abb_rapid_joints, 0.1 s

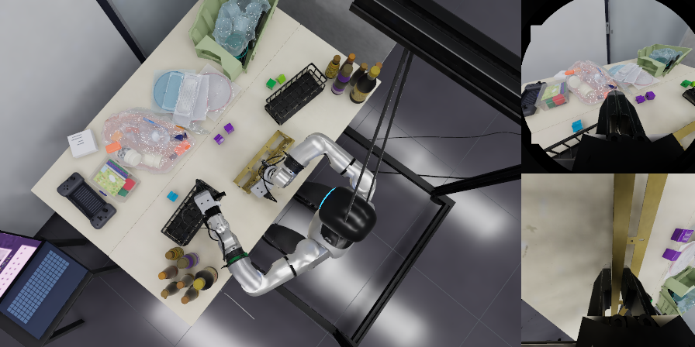R joints -102 -21 92 0 91 71 -20, 289 -7 49, 41 -2 -91, 91 -3 41, 10. L joints -77 83 -79 0 -93 -2 -2, 420 174 209, 90 -39 -20, -40 -92 0, 0. Camera 157 174 1410, 10 -12 -99, -78 -62 0
T_ROB_R: MoveAbsJ [-102.0,-20.8,92.5,0.2,91.4,71.2,-19.9], vmax, fine, tool0;
T_ROB_R: g_MoveTo 10.0;
T_ROB_L: MoveAbsJ [-76.9,83.0,-78.5,-0.2,-93.1,-1.5,-2.0], vmax, fine, tool0;
T_ROB_L: g_MoveTo 0.0;

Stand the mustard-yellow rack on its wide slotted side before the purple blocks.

T_ROB_R: MoveAbsJ [-102.0,-15.6,96.2,9.7,81.7,67.0,-17.1], vmax, fine, tool0;
T_ROB_R: g_MoveTo 0.0;
